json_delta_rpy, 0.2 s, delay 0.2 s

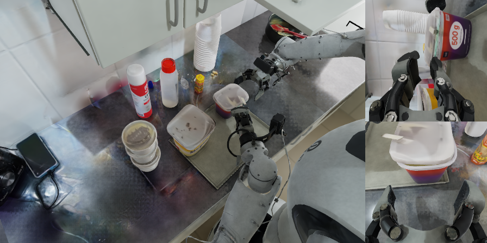R 432 -246 59, 10 92 -37, 99 -11 0, 107. L 366 -113 119, 79 -60 -15, -22 -4 -98, 17. Camera 169 358 820, 37 -37 -85, -69 -72 1

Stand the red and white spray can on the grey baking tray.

{"right": {"position": {"x": -0.4, "y": 1.6, "z": -0.7}, "rotation": {"roll": -0.1, "pitch": 0.0, "yaw": 0.2}, "grip": 0.90}, "left": {"position": {"x": 26.6, "y": 27.2, "z": 15.8}, "rotation": {"roll": -9.2, "pitch": 7.9, "yaw": 8.0}, "grip": 0.49}}
